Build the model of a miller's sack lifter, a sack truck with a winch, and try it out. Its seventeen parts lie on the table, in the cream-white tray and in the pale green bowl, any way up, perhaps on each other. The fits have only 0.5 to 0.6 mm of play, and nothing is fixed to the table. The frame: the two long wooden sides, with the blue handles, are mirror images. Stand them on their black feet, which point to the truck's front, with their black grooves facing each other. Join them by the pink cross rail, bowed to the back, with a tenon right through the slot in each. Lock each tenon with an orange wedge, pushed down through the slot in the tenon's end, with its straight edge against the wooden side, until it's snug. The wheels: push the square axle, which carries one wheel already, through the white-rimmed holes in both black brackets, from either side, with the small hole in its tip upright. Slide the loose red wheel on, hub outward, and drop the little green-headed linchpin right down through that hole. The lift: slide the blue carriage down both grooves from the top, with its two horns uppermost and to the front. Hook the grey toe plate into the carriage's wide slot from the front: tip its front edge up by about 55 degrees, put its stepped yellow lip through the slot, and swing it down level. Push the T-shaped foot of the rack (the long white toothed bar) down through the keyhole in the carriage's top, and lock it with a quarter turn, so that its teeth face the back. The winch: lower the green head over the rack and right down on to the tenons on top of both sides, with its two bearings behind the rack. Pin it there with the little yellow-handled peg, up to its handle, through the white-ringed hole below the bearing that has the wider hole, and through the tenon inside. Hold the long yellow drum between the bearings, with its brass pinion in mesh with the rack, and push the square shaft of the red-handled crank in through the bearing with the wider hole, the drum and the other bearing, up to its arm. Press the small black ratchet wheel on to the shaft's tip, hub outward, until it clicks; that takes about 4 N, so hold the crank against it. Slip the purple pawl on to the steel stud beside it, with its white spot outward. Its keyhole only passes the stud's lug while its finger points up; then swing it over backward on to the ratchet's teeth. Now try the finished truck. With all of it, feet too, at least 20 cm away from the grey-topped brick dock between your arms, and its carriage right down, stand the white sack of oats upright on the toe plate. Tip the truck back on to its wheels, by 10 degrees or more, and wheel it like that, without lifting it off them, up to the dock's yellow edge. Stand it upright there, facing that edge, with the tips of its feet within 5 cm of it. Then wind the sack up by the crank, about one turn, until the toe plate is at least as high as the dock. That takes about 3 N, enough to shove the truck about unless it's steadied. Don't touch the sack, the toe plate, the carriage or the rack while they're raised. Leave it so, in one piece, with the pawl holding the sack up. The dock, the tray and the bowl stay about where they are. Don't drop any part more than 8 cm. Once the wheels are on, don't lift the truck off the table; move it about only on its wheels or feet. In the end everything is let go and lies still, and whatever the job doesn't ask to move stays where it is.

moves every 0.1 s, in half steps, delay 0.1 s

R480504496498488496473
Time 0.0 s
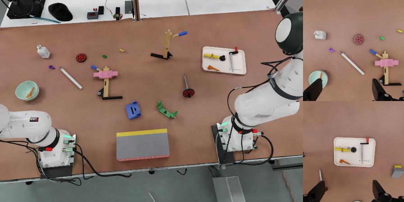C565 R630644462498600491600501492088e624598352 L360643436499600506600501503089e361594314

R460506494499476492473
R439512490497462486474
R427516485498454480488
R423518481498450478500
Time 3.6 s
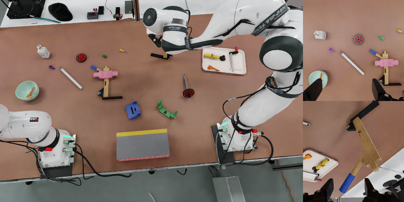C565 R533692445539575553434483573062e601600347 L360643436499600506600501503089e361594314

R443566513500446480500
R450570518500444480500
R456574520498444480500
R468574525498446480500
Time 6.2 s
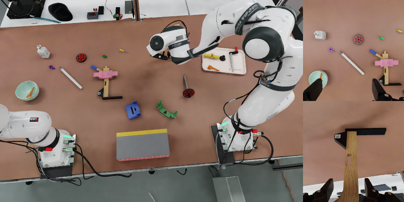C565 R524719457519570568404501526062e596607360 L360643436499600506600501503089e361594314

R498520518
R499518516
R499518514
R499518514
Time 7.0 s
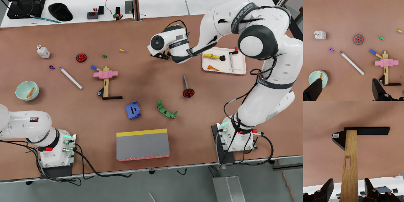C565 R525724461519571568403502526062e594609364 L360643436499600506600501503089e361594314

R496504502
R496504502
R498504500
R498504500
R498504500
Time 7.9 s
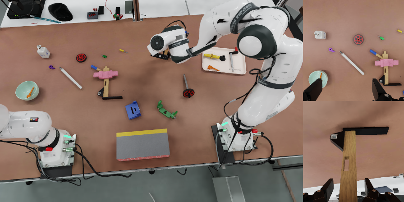C565 R524725462519571568404500527062e594610365 L360643436499600506600501503089e361594314

R498500498500500500460
R500500498500500500460
R500500498500500500460
R500500498500500500460
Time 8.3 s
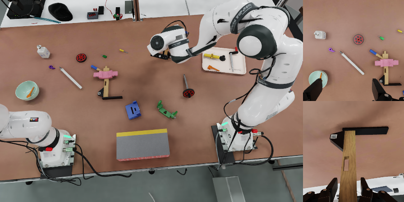C565 R524725462519571568404500527040e594610365 L360643436499600506600501503089e361594314

R500500498500500500467
R500500498500500500468
R500500498500500500468
R500500498500500500468
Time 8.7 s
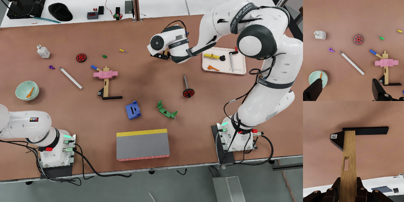C565 R524725462519571568404500527031e594610365 L360643436499600506600501503089e361594314

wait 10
R500492498
R500486498
R500478498
R502470500
R504470502
R506470503
R508470505
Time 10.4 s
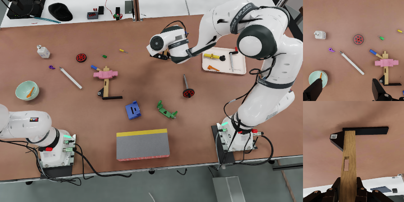C565 R523724461519571568404500526031e594610365 L360643436499600506600501503089e361594314

R508470505
R508470505
R508472503
R508476501
R506486499
R506496497
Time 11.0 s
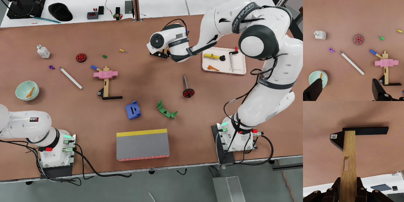C565 R524721462519571568404499527031e595609364 L360643436499600506600501503089e361594314

R507504495
R507506495
R506506497
R504504498
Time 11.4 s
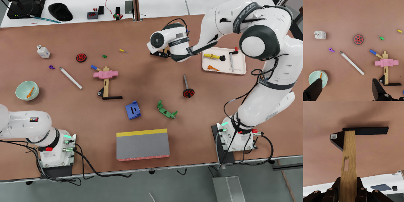C565 R524720462519571568404500527031e595608363 L360643436499600506600501503089e361594314

hold
hold
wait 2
R495498493497512508490
R491498489492522517490
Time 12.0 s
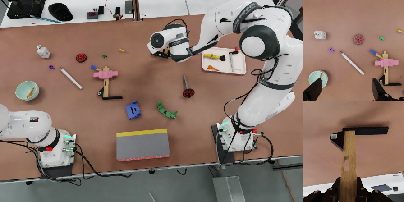C565 R525721461520571568404500528031e595608363 L360643436499600506600501503089e361594314

R485496485490534527490
R481490486491542533490
R479488488491548535490
R479488490493550535490
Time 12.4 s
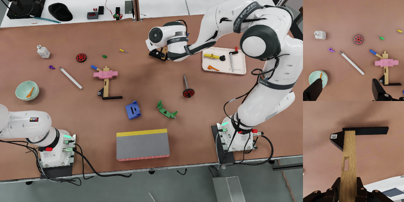C565 R524721458521578559410492543031e595608363 L360643436499600506600501503089e361594314

R477490490491550535490
R477492490491552535490
R477492490491552535490
R477492490491554533490
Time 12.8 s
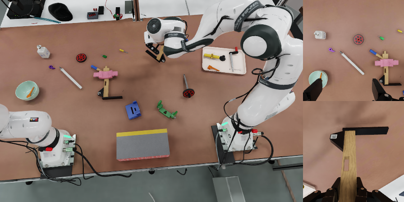C565 R522720454521585548425482564031e596608363 L360643436499600506600501503089e361594314

R477492490491554531490
R477492490491556531490
R477492492491556529490
R477492492491556529490
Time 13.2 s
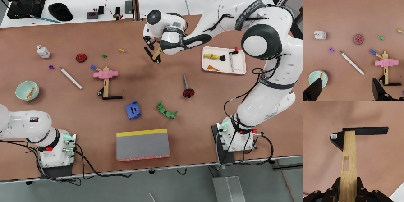C565 R519719450519591538447477582031e596608363 L360643436499600506600501503089e361594314

R476492494489558529490
R476494494490558527490
R476492494490558527490
R474494494490558525490
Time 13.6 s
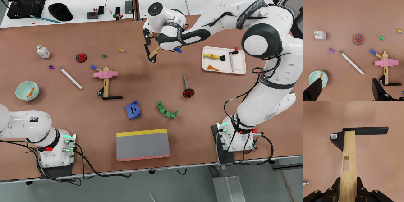C565 R517718447515595527474478594031e597608364 L360643436499600506600501503089e361594314

R474494494490560525490
R474492494488560523490
R474492494488560523490
R474492494488560523490
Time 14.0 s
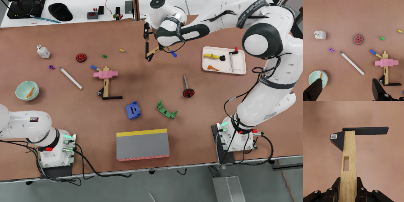C565 R515717444510598517504483598031e597608364 L360643436499600506600501503089e361594314

R476492496488560521490
R476490494488560521490
R478490494486562519490
R478488494486562519490
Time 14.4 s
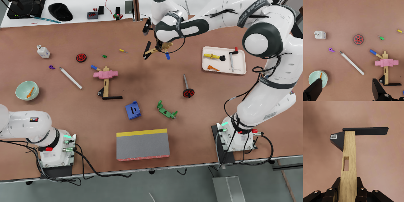C565 R512717441503600507532493594031e598608364 L360643436499600506600501503089e361594314

R478486496486562519490
R478486496486562517490
R478486496486562517490
R480488494484562517490
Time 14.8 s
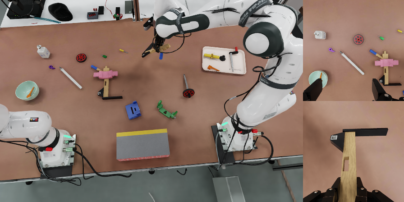C565 R510716437495600498558504582031e599608364 L360643436499600506600501503089e361594314

R480488494484562517490
R482490494485562515490
R484492495485562513490
R484494495485562513490
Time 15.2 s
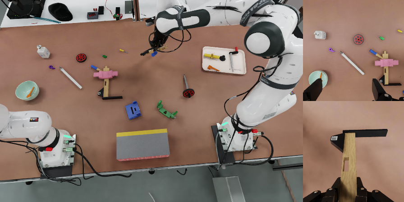C565 R507714434487599490577516561031e599607364 L360643436499600506600501503089e361594314

R484494495485562513490
R486494497485564513490
R486494497485564513490
R488494497485564511490
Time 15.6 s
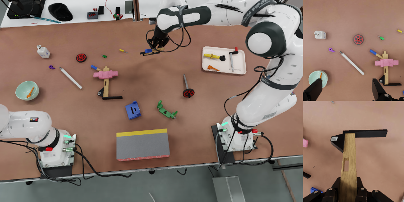C565 R504713431478596484590526535031e600606363 L360643436499600506600501503089e361594314

R488494497483562511490
R488494495481562510490
R490494497481562510490
R490494497481564508490
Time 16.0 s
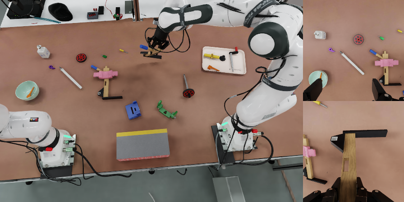C565 R502713428468593481594534506031e601605361 L360643436499600506600501503089e361594314

R490496497479564508490
R490496497479564508490
R490496497477562508490
R490496497477562506490
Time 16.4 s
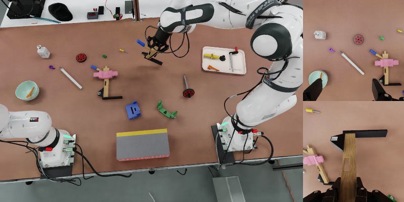C565 R499712425458589479590536475031e602604359 L360643436499600506600501503089e361594314

R492496497475562506490
R490496497475562506490
R492498497475562506490
R492500497475562506490
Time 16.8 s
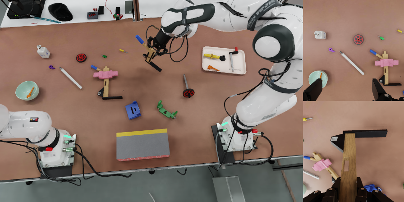C565 R497712422450584480578534447031e603603357 L360643436499600506600501503089e361594314

R494502497473560506490
R494502497471560505490
R494504499471560505490
R496506502471560505490
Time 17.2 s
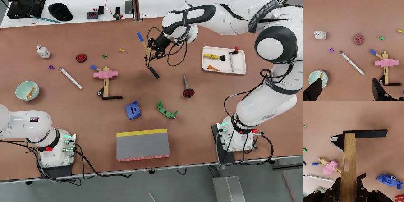C565 R494713419441579482560527424031e603602355 L360643436499600506600501503089e361594314

R496510502470560503490
R498514502468558503490
R499516506467558505490
R501516510467556505490
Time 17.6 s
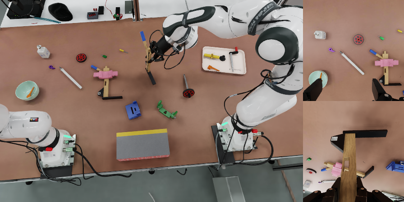C565 R493715417434574485537515408031e603602354 L360643436499600506600501503089e361594314

R503520512474548504490
R503522514478540502490
R503518516486530499490
R501512516490522497490
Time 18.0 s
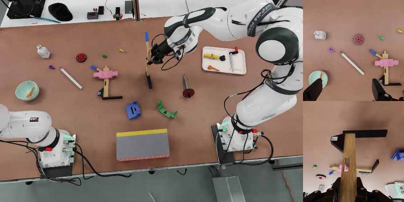C565 R493717416429570489518504402031e603602354 L360643436499600506600501503089e361594314

R498508518494516497490
R496506518496512500490
R498506518496512500490
R498506518496510498490
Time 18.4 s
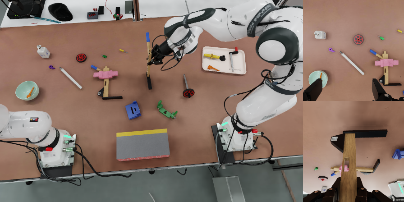C565 R493718417429570491515502401031e603602354 L360643436499600506600501503089e361594314

R499506516496508498490
R497506512
R495506508
R493506505
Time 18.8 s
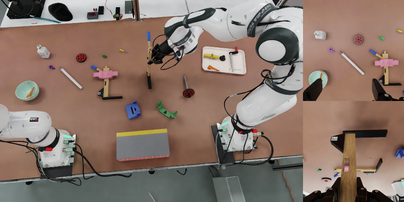C565 R494718418429570493511500401031e603602354 L360643436499600506600501503089e361594314

R493504505
R493502505
R494500503
hold
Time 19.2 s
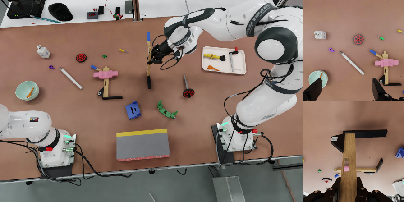C565 R493719418429570492510500401031e602602355 L360643436499600506600501503089e361594314

hold
hold
R504500500
R504500500
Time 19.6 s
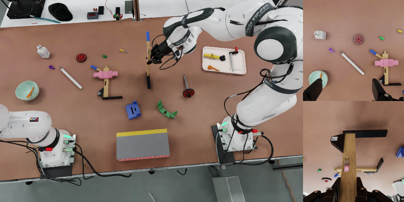C565 R493719419429570492511500401031e602602355 L360643436499600506600501503089e361594314

R504500500
hold
hold
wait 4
R502500498500500496490 L510520495500508496460
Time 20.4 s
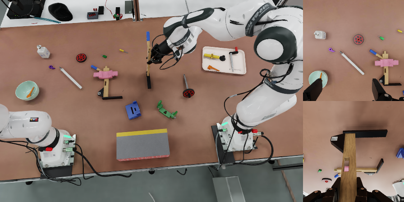C565 R493719419429570492511500401031e602602355 L360643436499600506600501503089e361594314

R502500498501500492490 L523540490503516492460
R502500498501500490490 L535574485505530484462
R502498500503500488490 L548598476506538478480
R500496500503502492490 L549612466508544477500
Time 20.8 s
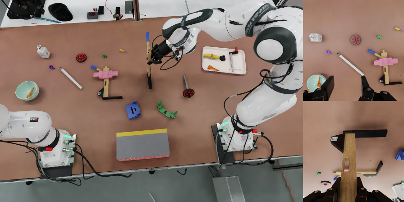C565 R493720418432573492511499401031e602602355 L362649436502600506600498494050e361594313

R500494502 L546616458510546475500
R502492502 L542616456510546475500
R504492504 L542614456510546473500
R504492504 L542614460510544473500
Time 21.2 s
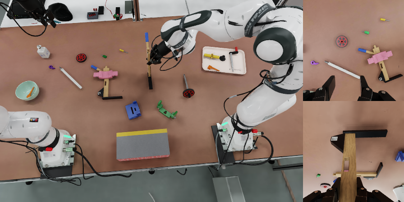C565 R493720418434575492511499401031e601602355 L369668434515599506595487471049e360594310

R504492502 L541612464510544473500
R502494500 L541612466510544475500
R502494498 L541612470510546475500
R502496496 L541614474510546475500
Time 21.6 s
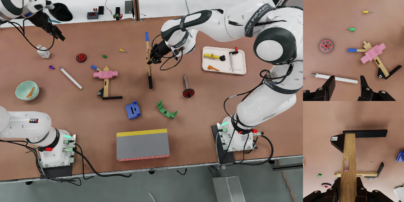C565 R493719419434575493510500401031e601602355 L374686429528596504583478449049e360594310

R502498496 L542618480510544473500
R502500496 L540620483510544475500
R502502496 L539620485510544475500
R504502496 L541620488508544475500
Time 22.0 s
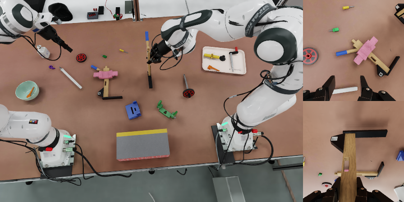C565 R493719419434575493510500401031e601602354 L379703426541591500565471430049e359594316

R504502496 L541620488508544475500
R504502496 L541620490508544475500
R502502496 L541620492508544477500
L541618492510544477500
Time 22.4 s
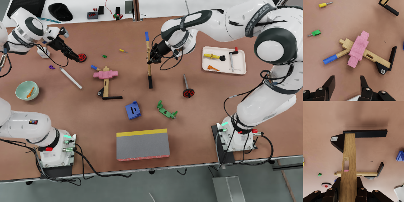C565 R493719419434575493510500401031e601602354 L385721422550586491542467416049e359597328

L545616496510544477500
L546610500510542477500
L548604502508540477500
L548586504506528480500
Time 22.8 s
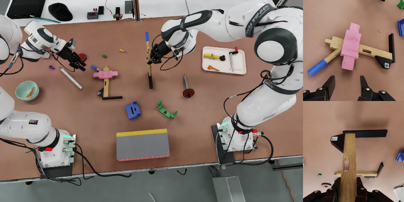C565 R493719419434575493510500401031e601602354 L390739418556581482518467407049e360603342

L546570504503516486500
L534540507503508490500
L521516510505502492500
L511498511505500494500
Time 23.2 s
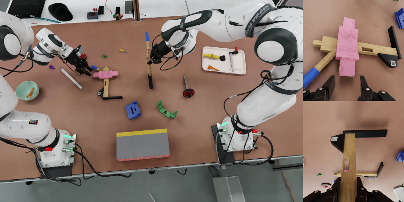C565 R493719418434575493510500401031e601602354 L396750417558578476506466406049e361609352

L505492510505498494500
L505492509505498494500
L505494507505498494500
L504494504
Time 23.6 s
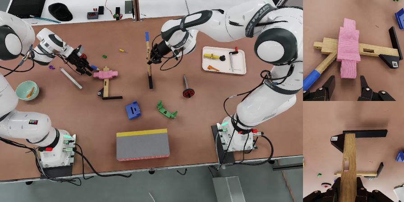C565 R493719418434575493510500401031e601602354 L397750418559577476505467406049e362610353

L502496502
hold
hold
hold
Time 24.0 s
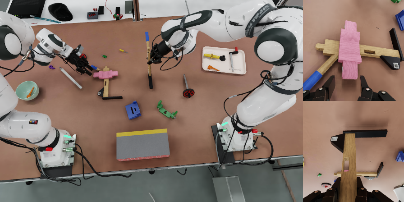C565 R493719418434575493510500401031e601602354 L397750419560577478505468405049e361610353

hold
hold
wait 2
L502484498503500510537
L506468497506502519537
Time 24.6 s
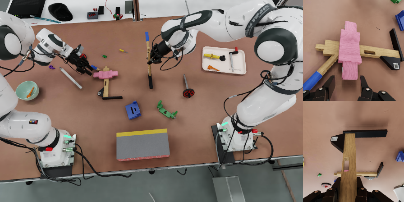C565 R493719418434575493510500401031e601602354 L397750419560577478505469405050e361610352

L515446493511504529535
L519430486512506541521
L526420478514508547508
L530418477516508550500
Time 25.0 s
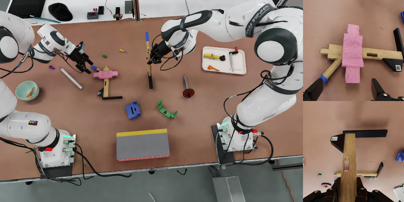C565 R493719418434575493510500401031e601602354 L400744421551584482507475403086e364606346

L538430475518506550500
L544444478518506550500
L540488481520506550500
L533524487518506546500
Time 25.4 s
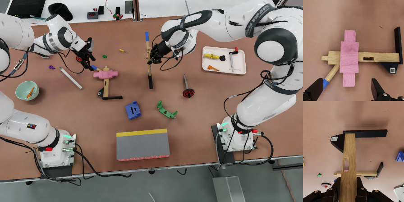C565 R493719418434575493510500401031e601602354 L407734419529595489508486401086e368599333

L519538492513504535500
L505546494511504531500
L494548503510502527500
L491548507510502527500
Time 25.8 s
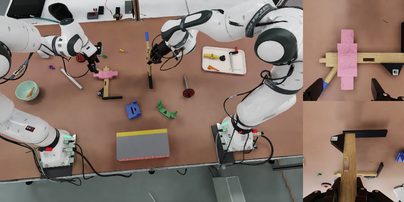C565 R493719418434575493510500401031e601602354 L411737417512599496508495400086e370599331

L495540510508502521500
L497536510505502516500
L495532510503500512500
L491530511503500510500
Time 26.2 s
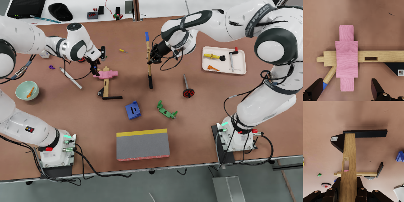C565 R493719418434575493510500401031e601602354 L412742416505600498507498400086e372600334

L491530513503500508500
L491530513503500508500
L493528511503500508500
L493522509503500508500
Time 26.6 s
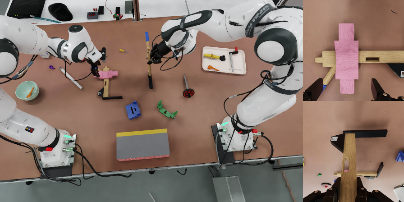C565 R493719418434575493510500401031e601602354 L411745416504600498507498400086e373601336

L493516509503500508500
L493512509503500508500
L493510509503500508500
L493510509503500508500
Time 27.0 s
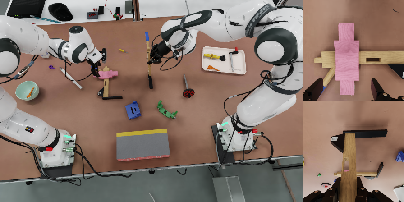C565 R493719418434575493510500401031e601602354 L411746417504600499507499400086e373602337

L495508508501502506500
L499508506
L499504506
L499500508
